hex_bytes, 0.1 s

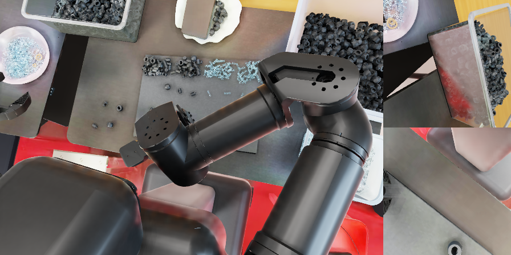R -149 818 59, 0 100 -1, -48 0 88, 16. L -580 724 203, 46 57 68, 83 1 -56, 94. Camera 850, -16 98 10, 99 16 0

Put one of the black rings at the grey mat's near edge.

8017EE819800800800E72800800800800800800000
